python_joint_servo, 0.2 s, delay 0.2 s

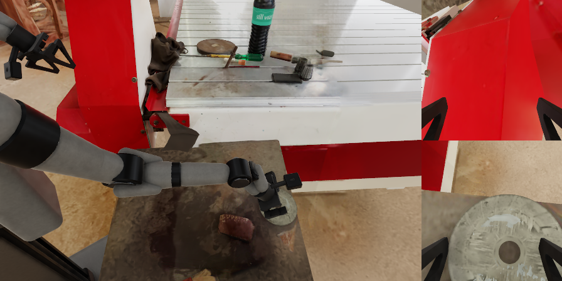R joints -21 -16 41 -73 -17 47 -3, 612 -345 -39, 62 -23 -75, -48 -87 -13, 90. L joints -148 134 -116 -141 -18 -42 -78, 193 242 298, 56 -2 -83, -50 79 -36, 89. Camera 194 -525 599, 43 58 -69, 82 -57 2
right.servo_j([-0.368, -0.282, 0.716, -1.280, -0.297, 0.817, -0.054])
right.gripper.move(0.090)
left.servo_j([-2.586, 2.341, -2.031, -2.454, -0.313, -0.742, -1.362])
left.gripper.move(0.089)

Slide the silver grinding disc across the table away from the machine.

right.servo_j([-0.364, -0.280, 0.722, -1.289, -0.306, 0.818, -0.046])
